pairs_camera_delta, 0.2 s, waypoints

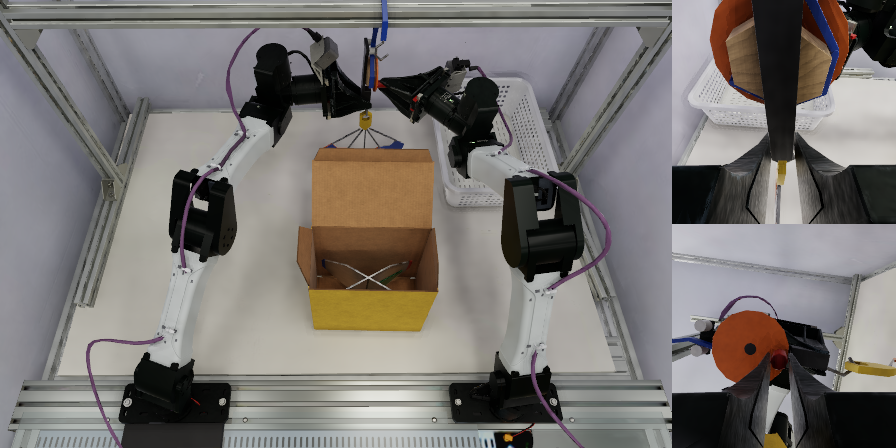R 101 -276 932, -73 -63 25, -3 40 92, 14. L 60 -255 960, 100 -9 0, 7 82 -57, 18. Camera 954, -1 -51 -86

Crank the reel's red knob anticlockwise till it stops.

R: position x=+1 y=+6 z=+25 rotation rx=-3.4 ry=+1.4 rz=+0.6 grip=-14 | L: position x=+0 y=-3 z=-11 rotation rx=+2.4 ry=+1.3 rz=+0.8 grip=-18
